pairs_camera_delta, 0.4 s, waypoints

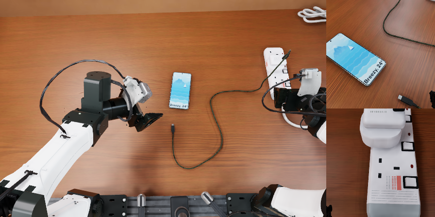R 419 -63 737, 0 -49 87, 100 -2 -1, 87. L -30 -19 669, 80 -16 58, 44 82 -38, 88. Camera 770, -2 -33 -94

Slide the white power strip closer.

R: position x=+13 y=-20 z=+78 rotation rx=+0.0 ry=+0.0 rz=+0.6 grip=+1 | L: position x=+0 y=+0 z=+0 rotation rx=+0.0 ry=-0.2 rz=-0.1 grip=+1
